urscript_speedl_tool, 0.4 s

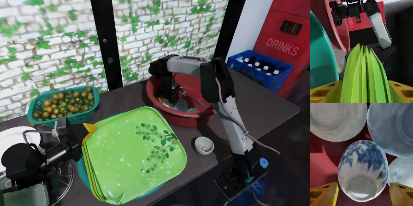R 63 583 648, 7 100 7, 82 -2 -56, 56. L -187 413 319, 75 -5 66, 7 -99 -16, 47. Camera 651, 0 67 74, 100 0 0

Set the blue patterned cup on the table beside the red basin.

speedl(in_tool([0.000, -0.001, 0.000, -0.01, 0.00, 0.00]), a=5) # right
rq_move(217) # right
speedl(in_tool([0.000, 0.000, 0.000, 0.00, 0.00, 0.00]), a=5) # left
rq_move(250) # left
